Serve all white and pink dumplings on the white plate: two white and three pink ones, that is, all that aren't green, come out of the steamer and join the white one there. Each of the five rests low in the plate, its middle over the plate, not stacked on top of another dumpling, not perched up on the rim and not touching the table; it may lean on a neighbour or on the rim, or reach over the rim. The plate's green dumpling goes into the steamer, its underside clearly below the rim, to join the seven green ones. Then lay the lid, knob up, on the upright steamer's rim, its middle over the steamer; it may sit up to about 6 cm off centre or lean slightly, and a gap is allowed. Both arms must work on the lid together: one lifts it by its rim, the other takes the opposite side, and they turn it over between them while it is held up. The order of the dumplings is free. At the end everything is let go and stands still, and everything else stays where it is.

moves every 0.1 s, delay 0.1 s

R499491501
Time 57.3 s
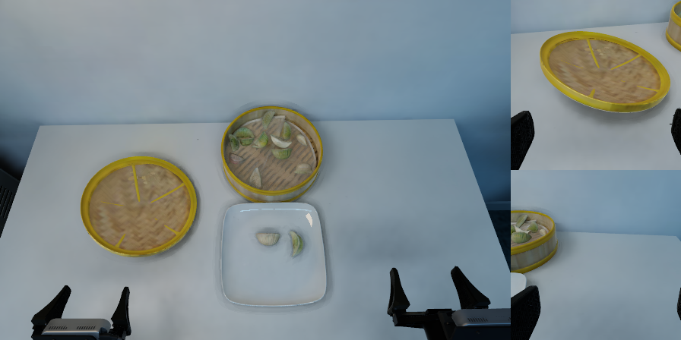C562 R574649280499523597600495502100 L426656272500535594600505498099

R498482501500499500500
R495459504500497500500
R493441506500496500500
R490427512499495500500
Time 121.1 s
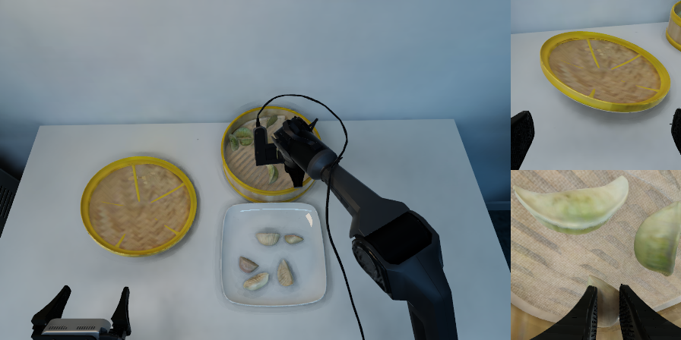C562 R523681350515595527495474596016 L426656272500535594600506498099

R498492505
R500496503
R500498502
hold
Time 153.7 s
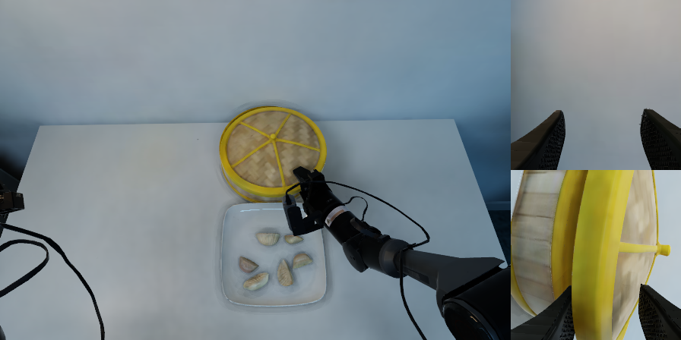C562 R523669333459543580477410536044 L410577299478468592597505525054

R523492463497501498500
R523474465
R521467468496500498500
R517475474495500498500
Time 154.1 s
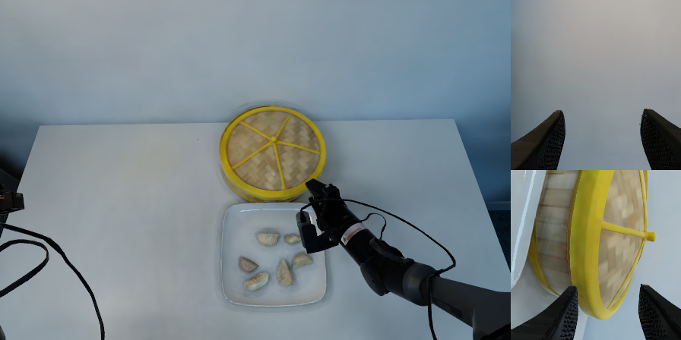C562 R529662323459541581477409535044 L410577299478468592597505525054

R514487480494500497500
R510502486493501497500
R507510490493501497500
R506513493494501497500
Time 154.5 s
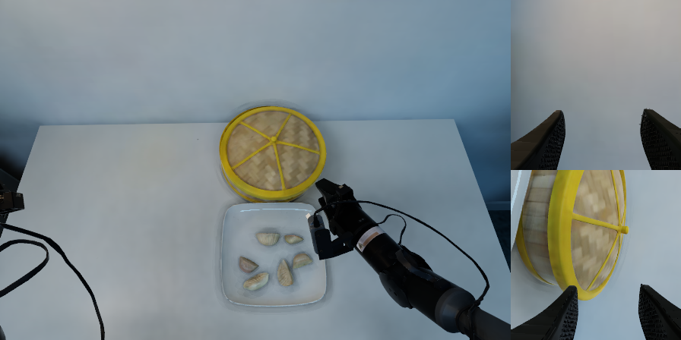C562 R532653319458541581477409534044 L410577299478468592597505525054

R506513494494501497500
R506513494494501497500
R505512495494501498500
R504510496496501498500
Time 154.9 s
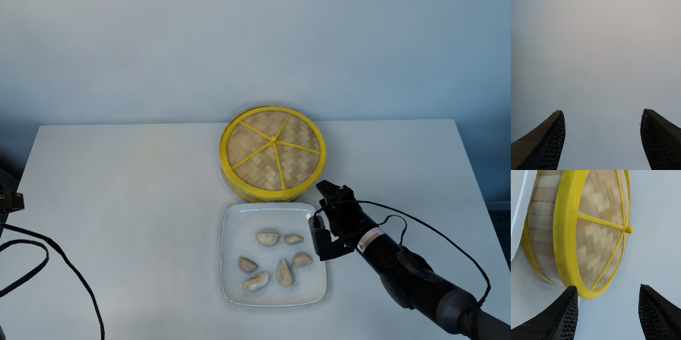C562 R532655318459544580476410537044 L410577299478468592597505525054

R503506497
R502503499
hold
hold
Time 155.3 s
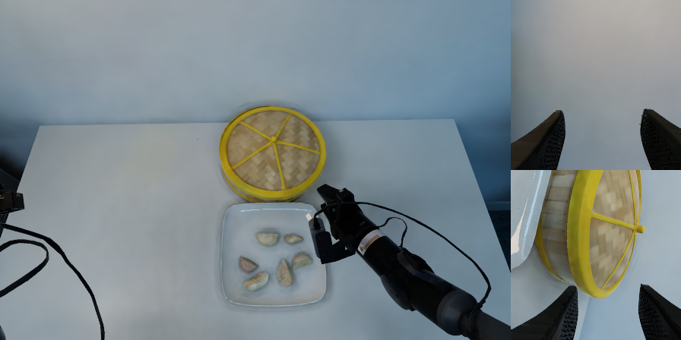C562 R533656317460546579475411539044 L410577299478468592597505525054

hold
hold
hold
hold
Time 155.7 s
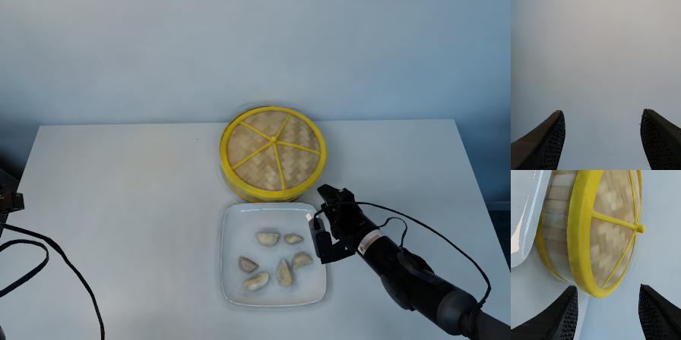C562 R533656317460546579475411539044 L410577299478468592597505525054

hold
hold
hold
hold
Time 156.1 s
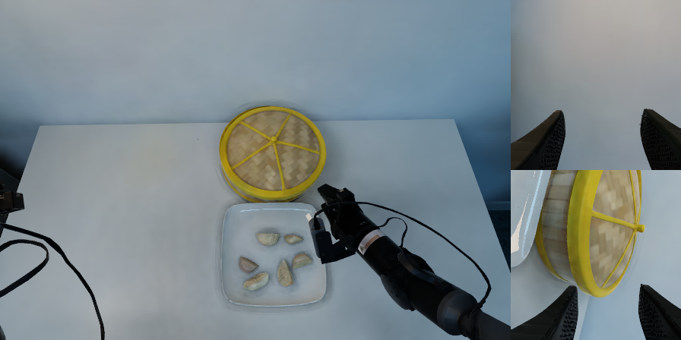C562 R533656317460546579475411539044 L410577299478468592597505525054

hold
hold
hold
hold
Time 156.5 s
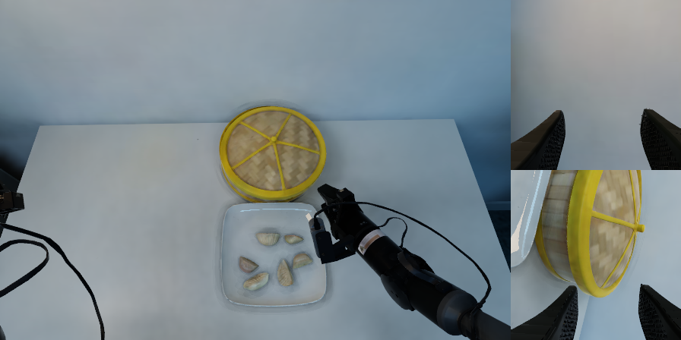C562 R533656317460546579475411539044 L410577299478468592597505525054

done
